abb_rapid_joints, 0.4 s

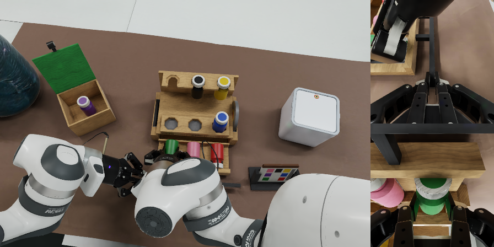R joints 23 21 35 -120 -81 136 -65, 419 90 54, 65 4 -76, -6 100 0, 42. L joints -41 -13 15 -163 -85 141 138, 321 150 38, 4 -74 -67, -100 -6 0, 11. Camera 181 24 777, 42 4 -91, 13 -99 1
T_ROB_R: MoveAbsJ [23.0,21.4,35.0,-120.4,-80.6,136.5,-64.8], vmax, fine, tool0;
T_ROB_R: g_MoveTo 41.5;
T_ROB_L: MoveAbsJ [-41.1,-12.6,14.6,-162.6,-84.8,140.7,138.3], vmax, fine, tool0;
T_ROB_L: g_MoveTo 11.4;

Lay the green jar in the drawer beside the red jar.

T_ROB_R: MoveAbsJ [23.0,23.0,35.2,-119.3,-79.9,137.0,-65.2], vmax, fine, tool0;
T_ROB_R: g_MoveTo 2.4;
T_ROB_L: MoveAbsJ [-41.1,-12.6,14.7,-162.6,-84.8,140.7,138.2], vmax, fine, tool0;
T_ROB_L: g_MoveTo 0.0;
